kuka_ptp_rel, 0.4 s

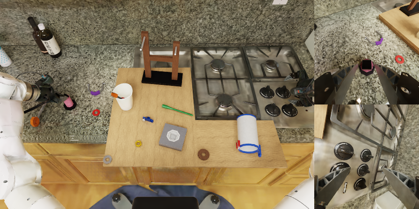R joints 15 -38 -30 -25 24 -47 57, 602 -530 110, 54 19 -82, 79 21 57, 85. L joints 18 -36 -48 -40 -2 37 -78, 590 470 72, 49 -30 -82, -51 -86 1, 42. Camera -3 -2 877, 57 4 -82, 3 -100 -3

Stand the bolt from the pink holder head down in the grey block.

L: PTP_REL {A1 -0.34, A2 0.46, A3 2.53, A4 -0.26, A5 -3.06, A6 -0.03, A7 1.51}
L: GRIP(33.2)
